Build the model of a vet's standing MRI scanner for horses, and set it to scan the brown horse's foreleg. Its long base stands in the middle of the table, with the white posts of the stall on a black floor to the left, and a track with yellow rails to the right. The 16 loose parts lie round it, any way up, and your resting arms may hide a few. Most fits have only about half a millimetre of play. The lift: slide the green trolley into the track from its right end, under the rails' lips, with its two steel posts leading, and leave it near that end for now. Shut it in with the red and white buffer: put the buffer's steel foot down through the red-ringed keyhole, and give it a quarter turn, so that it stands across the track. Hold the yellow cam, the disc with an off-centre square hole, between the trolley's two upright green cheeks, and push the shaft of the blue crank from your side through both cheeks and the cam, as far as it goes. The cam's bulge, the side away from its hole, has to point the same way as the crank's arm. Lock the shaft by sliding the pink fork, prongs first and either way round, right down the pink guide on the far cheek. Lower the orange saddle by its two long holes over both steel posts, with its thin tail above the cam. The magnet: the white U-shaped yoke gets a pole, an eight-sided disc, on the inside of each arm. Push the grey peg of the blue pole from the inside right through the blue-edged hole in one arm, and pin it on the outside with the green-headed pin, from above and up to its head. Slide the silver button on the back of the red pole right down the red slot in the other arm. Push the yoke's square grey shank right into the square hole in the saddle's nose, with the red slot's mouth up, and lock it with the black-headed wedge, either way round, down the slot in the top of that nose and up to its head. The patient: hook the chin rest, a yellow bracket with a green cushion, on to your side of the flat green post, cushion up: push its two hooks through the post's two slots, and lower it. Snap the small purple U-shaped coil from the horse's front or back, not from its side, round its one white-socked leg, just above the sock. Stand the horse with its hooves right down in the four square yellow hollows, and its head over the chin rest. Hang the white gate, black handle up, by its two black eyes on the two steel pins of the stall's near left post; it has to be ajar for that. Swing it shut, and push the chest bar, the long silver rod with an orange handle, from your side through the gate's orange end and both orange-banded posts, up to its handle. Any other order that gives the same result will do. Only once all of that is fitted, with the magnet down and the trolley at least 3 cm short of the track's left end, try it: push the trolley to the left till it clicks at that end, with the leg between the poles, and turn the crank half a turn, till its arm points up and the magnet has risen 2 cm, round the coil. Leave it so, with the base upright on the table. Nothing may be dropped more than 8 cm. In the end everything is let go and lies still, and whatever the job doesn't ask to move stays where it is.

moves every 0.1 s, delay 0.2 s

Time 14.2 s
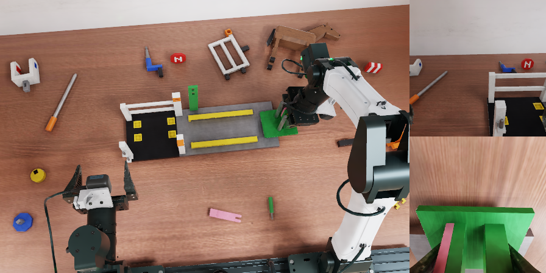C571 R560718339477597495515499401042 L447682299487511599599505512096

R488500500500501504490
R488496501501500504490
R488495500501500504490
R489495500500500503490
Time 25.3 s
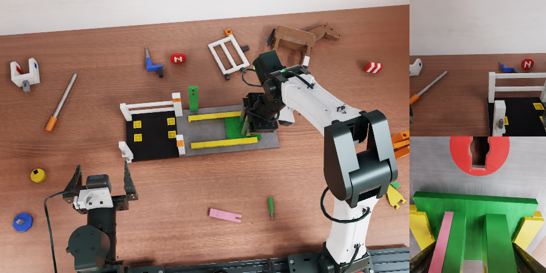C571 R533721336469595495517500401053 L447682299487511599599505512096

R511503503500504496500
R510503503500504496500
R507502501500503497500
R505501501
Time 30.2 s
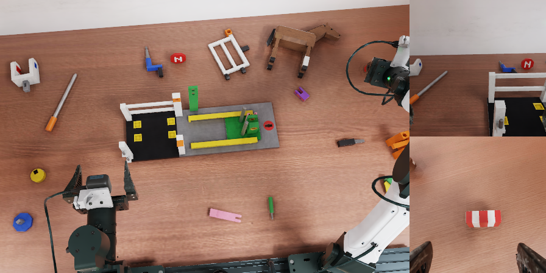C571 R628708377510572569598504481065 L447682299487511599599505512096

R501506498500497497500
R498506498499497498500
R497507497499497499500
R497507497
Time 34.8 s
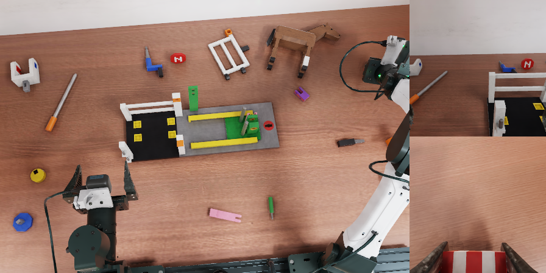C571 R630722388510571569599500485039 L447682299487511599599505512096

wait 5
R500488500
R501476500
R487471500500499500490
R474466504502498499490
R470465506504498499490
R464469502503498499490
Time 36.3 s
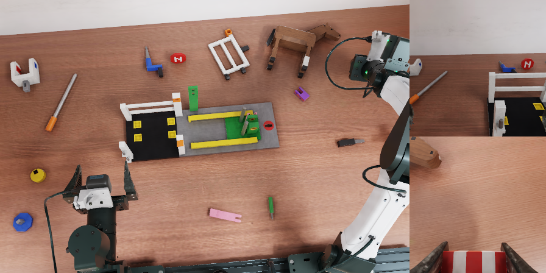C571 R615716386506574567600500491039 L447682299487511599599505512096

R462475493503499500490
R463476492503499500490
R464477490504499500490
R464478489504500500490
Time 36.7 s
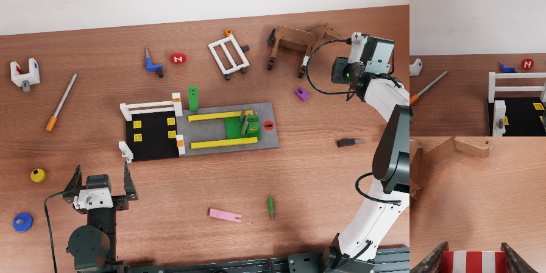C571 R599713381503575566600501496039 L447682299487511599599505512096

R464479487503500500490
R464479486503500500490
R465479485503499500490
R467480483504499500490
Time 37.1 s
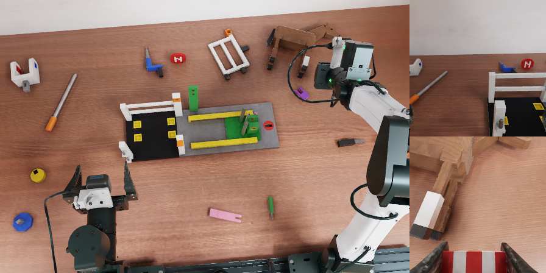C571 R587711376500575566600500499039 L447682299487511599599505512096

R468482482504499500490
R468484480503500501490
R469485479503500501490
R470485477504500501490
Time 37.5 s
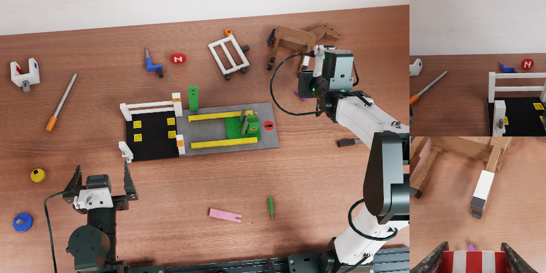C571 R575709369498575566600500503039 L447682299487511599599505512096

R471485476504500501490
R472486474504499501490
R474488474504499501490
R475489473503499501490
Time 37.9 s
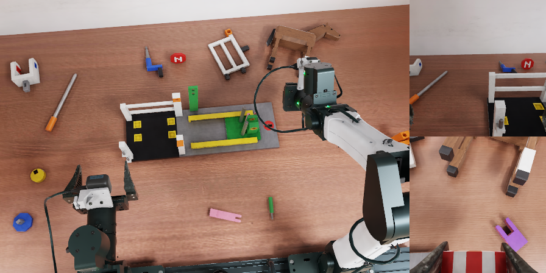C571 R563708359495575566600500508039 L447682299487511599599505512096

R477490471503500501490
R478491470503500501490
R481492471504500501490
R488492482504501501490
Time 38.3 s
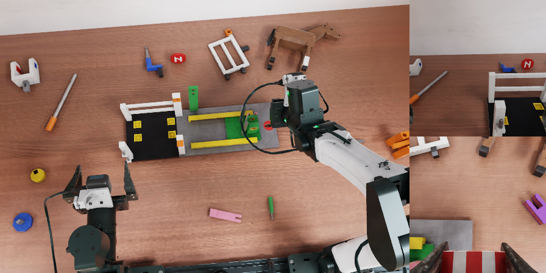C571 R554707347492574566599500513039 L447682299487511599599505512096

R495499492503502501490
R499506498503503501490
R500512499
R501516499
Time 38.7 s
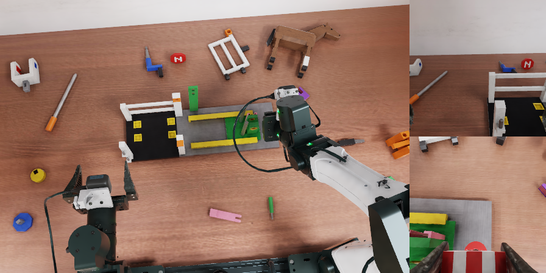C571 R550707341490572568599500514039 L447682299487511599599505512096

R502518500
R502513500
R501510500
R501509501
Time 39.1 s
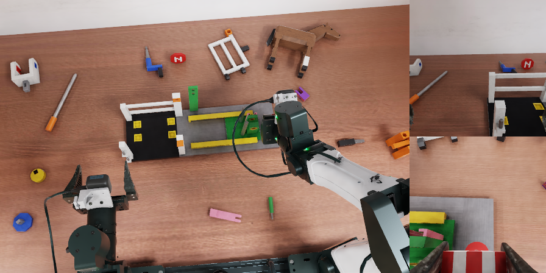C571 R549711340490571569599501514039 L447682299487511599599505512096

R501512501
R501513500
R501513500
R501509500
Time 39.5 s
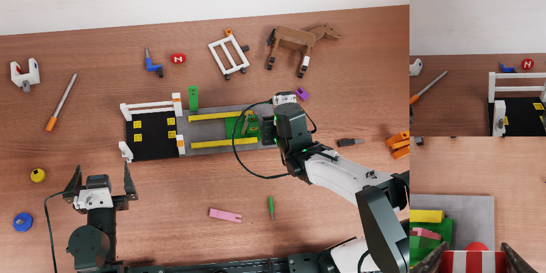C571 R549713341490571570599501514039 L447682299487511599599505512096

R501507500
R501504500
R501503501
R501503501
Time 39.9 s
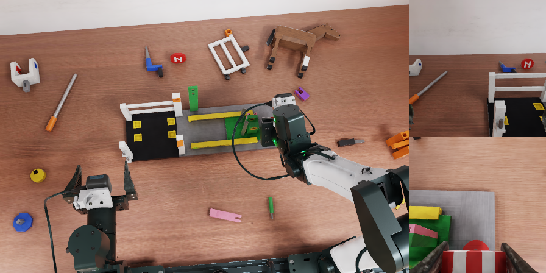C571 R550715340490571569599501513039 L447682299487511599599505512096

R501503501
R500502501
hold
hold
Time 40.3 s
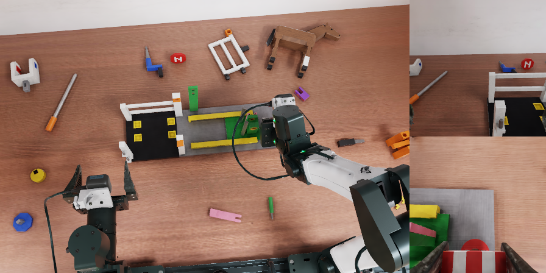C571 R550716340491572569599500513039 L447682299487511599599505512096

R500499502
R499499502
hold
R500498501
R499498501
R499498501
R500495501
R500493500
R499495502
R498496504
R498497504
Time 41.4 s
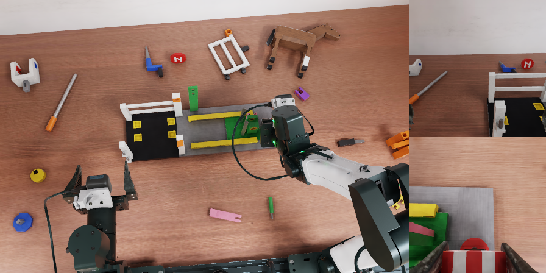C571 R550717340491572568599500512040 L447682299487511599599505512096

R498499504
R498499504
R499499504
R499498504
R499497503
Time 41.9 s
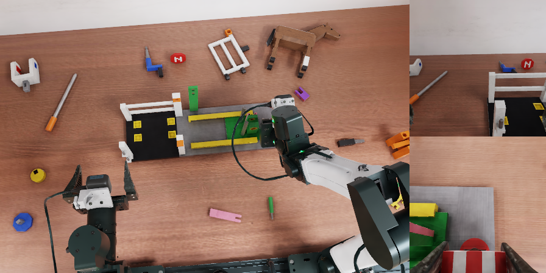C571 R550717340491572568599500512040 L447682299487511599599505512096

R499497503
R499497503
R499497503
R499497503
R499498503
R499499502
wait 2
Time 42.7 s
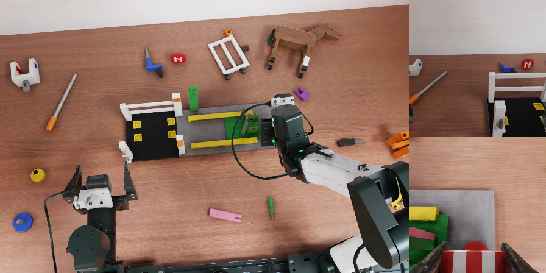C571 R550717341491572569599500512040 L447682299487511599599505512096

hold
R500501499
R501502499
R501503499
R501505498
R501507497
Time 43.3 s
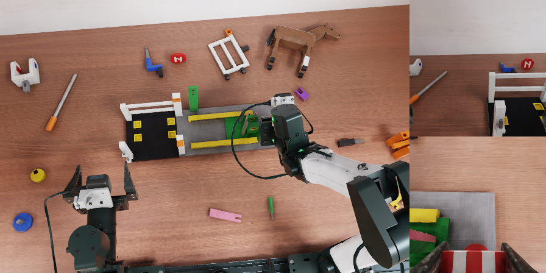C571 R549717341491571569599501512040 L447682299487511599599505512096

R502509496498501499490
R502510495
R502510495
R502508495
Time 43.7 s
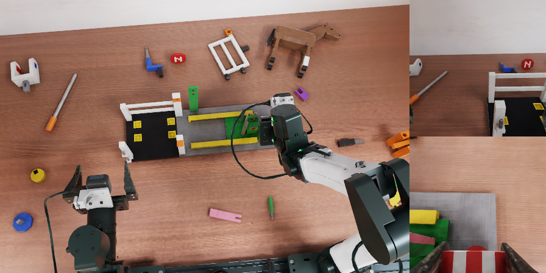C571 R549718342491571569599501512040 L447682299487511599599505512096

R502506495
R502506494
R502506494
R502506494
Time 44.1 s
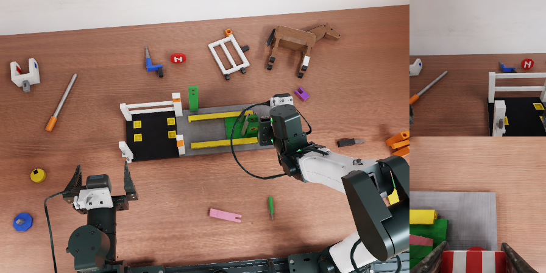C571 R549719342491571570599501512040 L447682299487511599599505512096

R502506494
R502506494
R502506494
R502506494
R502506494
R502506494
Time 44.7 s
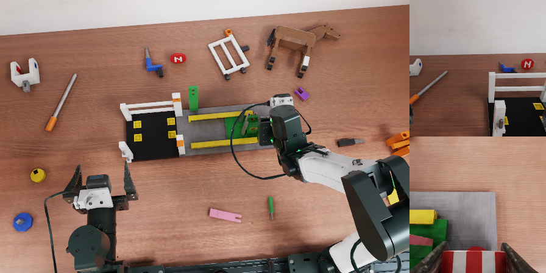C571 R549719342492571570599500511040 L447682299487511599599505512096

R502506495
R502505495
R502505495
R502505495
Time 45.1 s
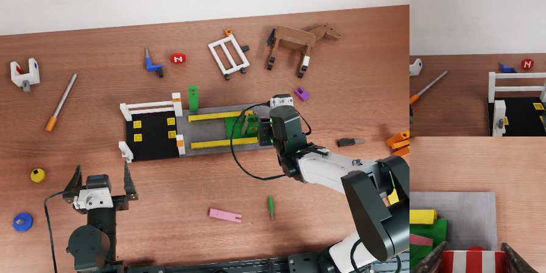C571 R549719342492571570599500511040 L447682299487511599599505512096

R502505495
R501505495
R501504496
R501504497
R501504497
R500503498
R500503498
R501503498
R500503498
R500503498
R500503498
R500503498
R500503498
R500502498
R500501497500499499490
R499501496
R498501496502499500490
R496499500502499501490
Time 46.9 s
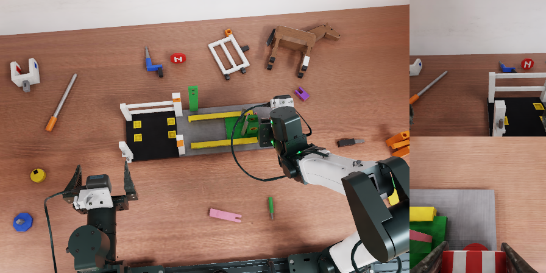C571 R550719341492571570599500511040 L447682299487511599599505512096

R495499501501499502490
R497499503499499503490
R499499505498500503490
R501499506498499502490
